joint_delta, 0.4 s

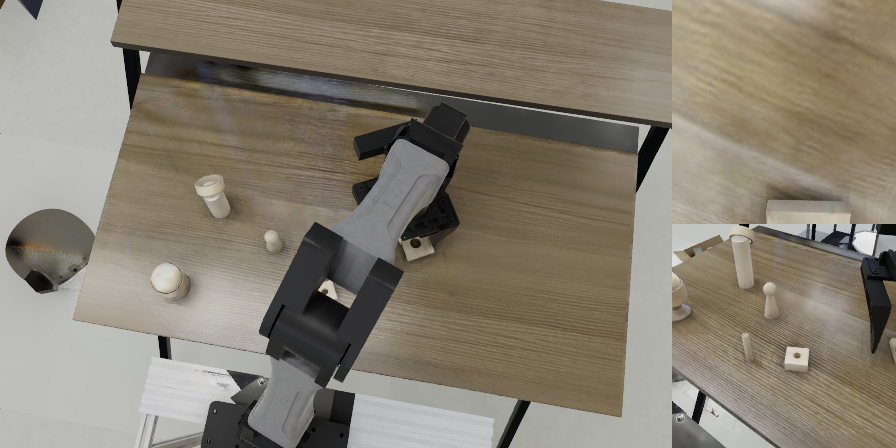R joints -20 116 82 -60 0 -48, 296 -142 24, -6 2 -100, 47 -88 -5, 74. Camera 67 -74 969, 25 5 -97, 18 -98 0

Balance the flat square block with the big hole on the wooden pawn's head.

R490489479539498473500
